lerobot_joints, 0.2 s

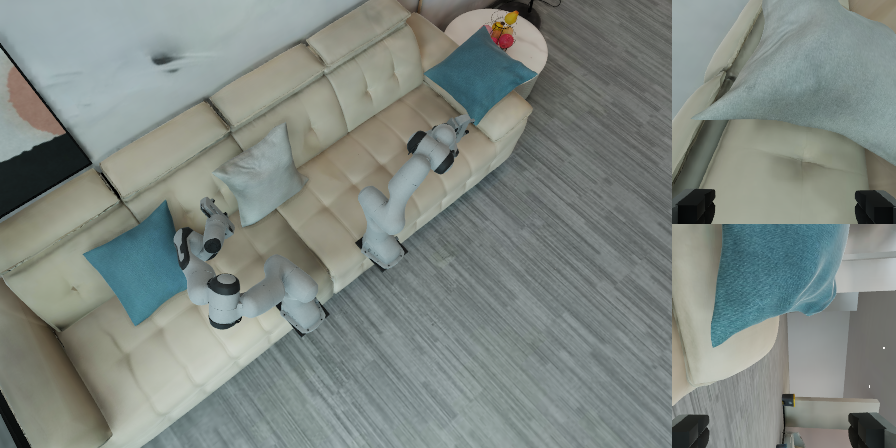R joints 88 -47 -159 -98 -146 121 103, 142 -1015 577, -27 -96 -11, -4 -10 99, 78. L joints -78 -53 103 -137 119 190 63, 501 288 702, 74 -49 -47, -60 -17 -78, 78. Camera -700 583 2792, 34 -28 -90, -64 -77 0
{"right_j1.pos": 88.2, "right_j2.pos": -47.1, "right_j3.pos": -159.4, "right_j4.pos": -97.9, "right_j5.pos": -145.7, "right_j6.pos": 120.7, "right_j7.pos": 102.7, "right_grip.pos": 100, "left_j1.pos": -77.7, "left_j2.pos": -53.1, "left_j3.pos": 103.4, "left_j4.pos": -137.5, "left_j5.pos": 119.4, "left_j6.pos": 190.0, "left_j7.pos": 62.5, "left_grip.pos": 100}

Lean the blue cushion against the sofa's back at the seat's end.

{"right_j1.pos": 89.8, "right_j2.pos": -51.3, "right_j3.pos": -162.1, "right_j4.pos": -95.1, "right_j5.pos": -148.0, "right_j6.pos": 116.9, "right_j7.pos": 105.2, "right_grip.pos": 100, "left_j1.pos": -77.7, "left_j2.pos": -53.1, "left_j3.pos": 103.4, "left_j4.pos": -137.5, "left_j5.pos": 119.4, "left_j6.pos": 190.0, "left_j7.pos": 62.5, "left_grip.pos": 100}
